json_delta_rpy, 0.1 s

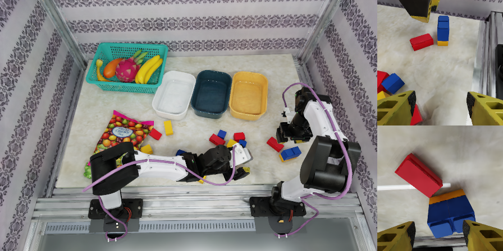R 228 -368 92, -7 -3 -100, 0 -100 2, 49. L 137 -175 116, 26 -83 -49, -96 -29 -1, 51. Camera -164 10 939, 49 1 -87, -1 -100 -2

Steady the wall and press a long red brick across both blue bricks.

{"right": {"position": {"x": 3.3, "y": 4.0, "z": 0.1}, "rotation": {"roll": 0.2, "pitch": 0.6, "yaw": 9.0}}, "left": {"grip": 0.56}}
